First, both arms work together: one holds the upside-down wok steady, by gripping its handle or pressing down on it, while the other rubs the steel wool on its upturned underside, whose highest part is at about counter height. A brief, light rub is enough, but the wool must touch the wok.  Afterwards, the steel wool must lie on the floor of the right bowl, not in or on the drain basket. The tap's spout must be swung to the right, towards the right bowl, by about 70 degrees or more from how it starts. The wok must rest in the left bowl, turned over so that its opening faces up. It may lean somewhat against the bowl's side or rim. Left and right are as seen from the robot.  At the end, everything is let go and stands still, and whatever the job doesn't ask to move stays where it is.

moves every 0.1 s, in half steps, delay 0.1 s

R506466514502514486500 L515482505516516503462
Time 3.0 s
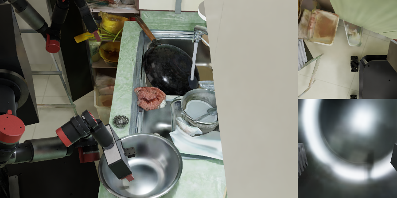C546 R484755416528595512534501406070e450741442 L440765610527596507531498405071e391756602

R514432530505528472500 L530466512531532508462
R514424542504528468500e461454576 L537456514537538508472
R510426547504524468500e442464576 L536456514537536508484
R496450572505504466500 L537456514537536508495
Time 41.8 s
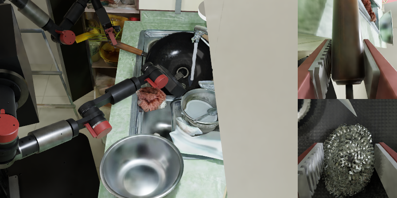C546 R536783539547576545557513419040e452726453 L464761586540536415492410458022e400751590

R497502501493492496471
R497504501484482491471
R499502502489488494477
R500500500498498499477
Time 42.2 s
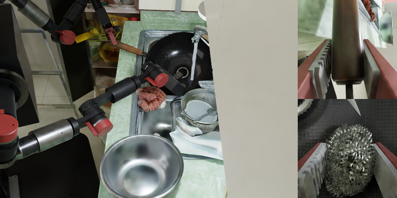C546 R535783540547577544563506422035e453725453 L464761586540536415492410458022e400751590

R500500500500500500477
hold
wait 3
R496486494
R492470491
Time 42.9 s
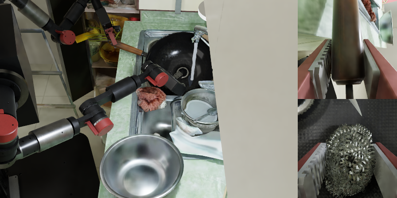C546 R535782539547577544563505423035e453725453 L464761586540536415492410458022e400751590

R476440477497504503490
R459410464496508507490
R454400460495510509490
R454400460496510507490
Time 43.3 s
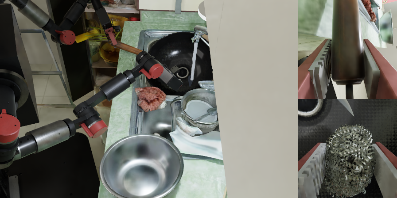C546 R529769533545580539560505420035e448729455 L464761586540536415492410458022e400751590

R453416443494514513490 L502502501499498502490
R455430425490520518490 L504502499499494504490
R461454406487526521490 L504500499498492506490
R465476392484532524490 L507496498496492507490
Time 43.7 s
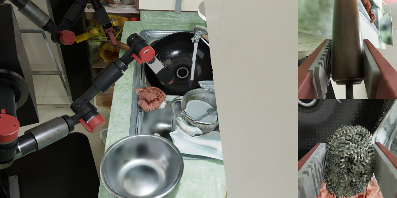C546 R519752519541587528548506413035e446726458 L464761585541536416494409458022e401751590

R466490390483532526490 L509494497494492511490
R467496386483532526490 L509494497494492511490
R469496387485534527490 L510490495493492515490
R468496385484534529490 L513486494493490521490
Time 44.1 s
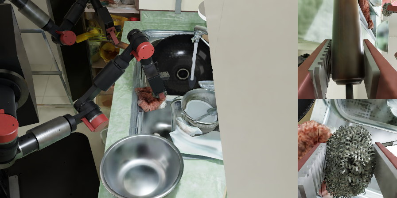C546 R511750495527596508525502403035e449725456 L466760585543535417504407463022e402751587

R473520395484530524490 L515486492493490523490
R478542405487528521490 L517486493493492523490
R494578446494516513490 L517486493491492522490
R508608482 L517488493491492520490
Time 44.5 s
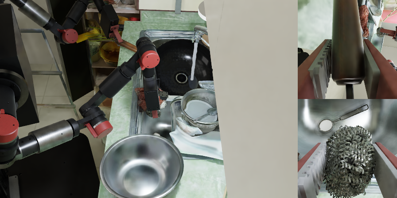C546 R507756474511599495504494400035e453727452 L470756583543537418523407470022e406747585

R508608494 L517490493492492518490
R508590494 L516492495492492518490
R508584494e473532493 L516494495493494517490
R506578496e474528496 L514496496494494517490
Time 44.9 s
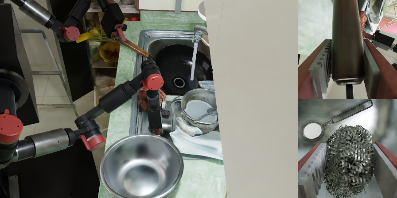C546 R509776472510599494503494400035e448737448 L473755582543539418539411478022e409744584

R505568497 L512496495496494513490
R506562496 L511498497496496511490
R506556496 L509500499497496510490
R503548497 L507498498497496510490
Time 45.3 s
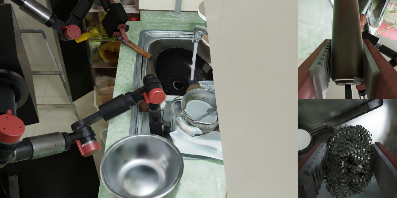C546 R510791471510599494503494400035e445742447 L475754581542540418548414482022e411742584

R503540497 L505498497497496510490
R503534499 L506498500498496508490
R503526499 L504500499498496506490
R503518499 L502500501498498506490
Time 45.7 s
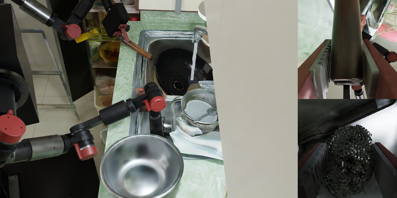C546 R511799471510599494504494400035e443745445 L476754581541540418551415484021e412741583

R503512499 L502500501498498506490
R500508500
hold
hold
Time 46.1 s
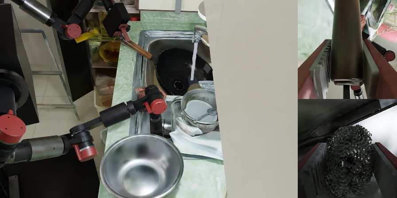C546 R511801471510599494504494400034e443745445 L477754580541540418551416484021e412741583

hold
hold
R502500501500500500531 L500502500499500502518
R502500501500500500531 L500502500499500502518
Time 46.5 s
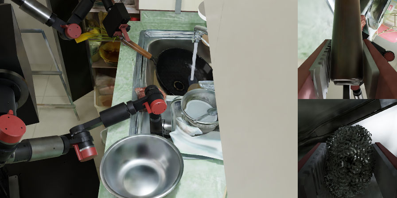C546 R511801471510599494504494400038e443745445 L477754581541541418553416485023e412741583

R500500500500500500524 L500502500501500498514
R500502500500500500512
hold
hold
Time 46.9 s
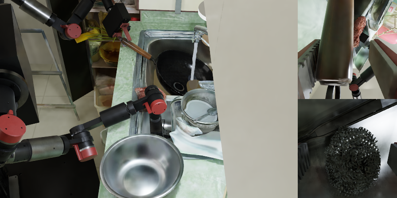C546 R511802471510599494504494400065e443745445 L477754581541541419553417485038e412741583

hold
hold
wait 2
R497470501 L502490545500500500531
R492440504 L505480590500500500531
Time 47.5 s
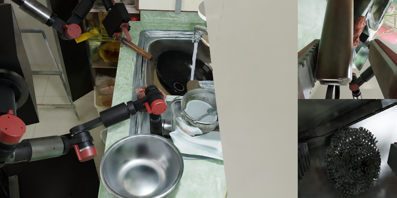C546 R511801471510599494503494400065e443745445 L477754582541541418553417485043e412740585

R492414506 L521460572521500481522
R490400505 L535446534539502464509
R491394508 L544446514542502461500
R489392507 L549450512542502461500
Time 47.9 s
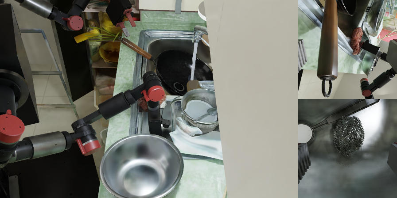C546 R509783472509599494503494400065e446740448 L482745594548547426538413469070e413736593

R489390507 L566458496543504459500
R489390507 L579466481543502459500
R484396505499500496500 L586474469541502463500
R476400503500500494500 L591482464541502463500
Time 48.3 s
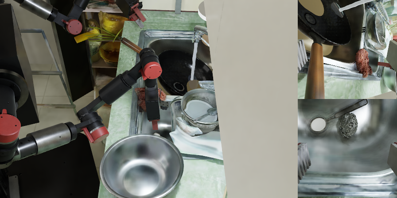C546 R506760473510599494503494400065e450731452 L498736592562552441510420441070e415735589

R441430494505498485500 L593484460539502464500
R413460484509498473500 L591488460536502465500
R399484482507498471500e413566514 L593488459536502465500
R401490481507498471500e410560511 L591490460536502467500
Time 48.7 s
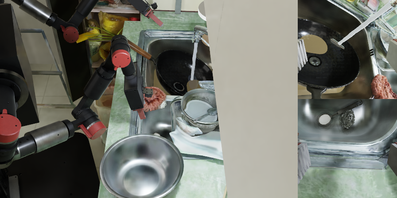C546 R493745471525597498503497400065e445732455 L518732584576548455490441420070e416736582

R439496489505500485500 L591488458536502467500
R482500498 L591488458534502467500
L591488458534502467500
L591488458536502467500
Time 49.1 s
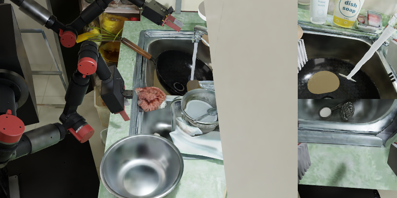C546 R482745469534594501504500400065e434739456 L538730575586538466477469408070e417736577

L589490457536502467500
L591482460534502465500
Re490498505 L549490478518502483500
Re490498505 L510494495
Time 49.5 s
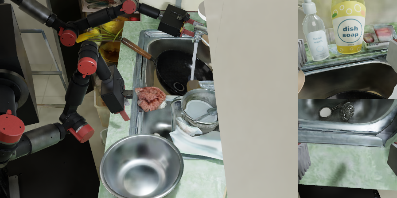C546 R482745469534594501503499400065e434739456 L556728567593525472471499404070e419731575

hold
hold
L490500480
L480500458
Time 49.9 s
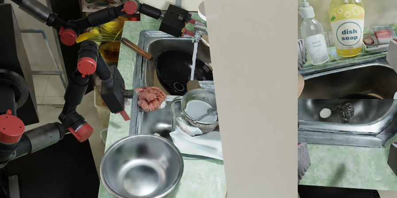C546 R482745469534594501504499400065e434739457 L557727566593524472471500404070e419731574

L463500440501506498500
L445502428499510496500
L445506415497510497500
L454506416499510497500
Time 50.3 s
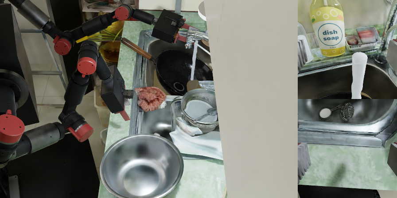C546 R482745469534594501503499400065e434739457 L548727553592522469468501405070e415739566

L462500410499510496500
L469504406499510497500e476522476
L482502400497510497500e486514485
L493504399499510496500
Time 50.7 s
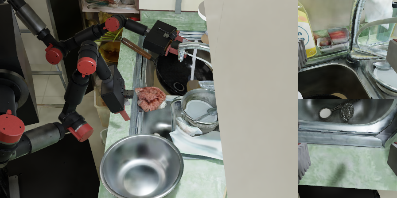C546 R482745469534594501503499400065e434739457 L540727533590519461460501408070e409743557

L505500399499510496500
L516498398499510497500
L532500395499510497500e530460497
L544494390497510495500e545440504
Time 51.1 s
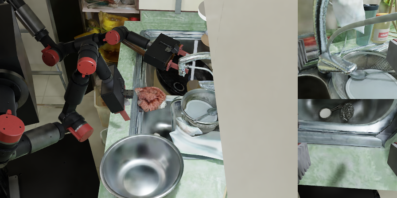C546 R482745469534594501503499400065e434739457 L543728510587517454453500411070e410740552

L542496421499508496500
L535492444499506497500
L517492472
L504492493
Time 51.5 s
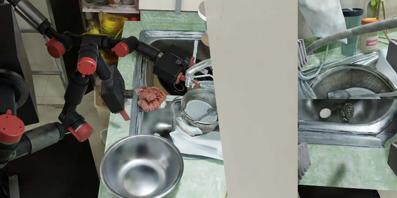C546 R482745469534594501503499400065e434739457 L550728495585515450449500414069e418728552

hold
hold
L506502514
L514506530
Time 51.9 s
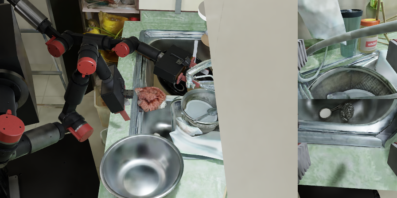C546 R482745469534594501503499400065e434739457 L551728495585515449449500414069e418728553

L486502550
L454500563
L436512561
L430512555e452580544
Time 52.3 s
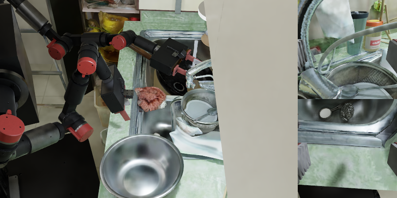C546 R482745469534594501503499400065e434739457 L545727506585514449449500414069e415736558

L460510531e474542534
L491512510
hold
hold
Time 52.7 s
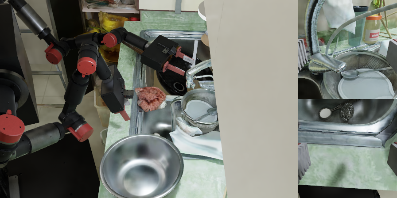C546 R482745469534594501503499400065e434739457 L538729511585515449449500414069e410745563

hold
hold
hold
hold
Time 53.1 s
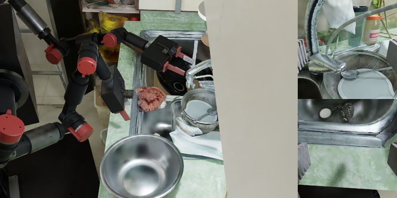C546 R482745469534594501503499400065e434739457 L538729511585515449449500414069e410745563

hold
hold
hold
hold
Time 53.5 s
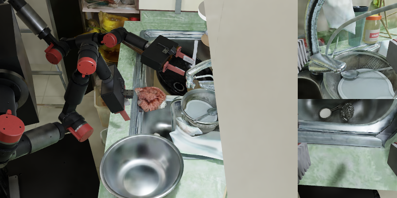C546 R482745469534594501503499400065e434739457 L538729511585515449449500414069e410745563

hold
hold
hold
hold
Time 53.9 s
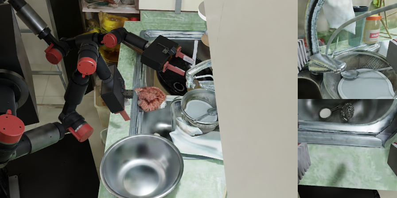C546 R482745469534594501503499400065e434739457 L538729511585515449449500414069e410745563

done
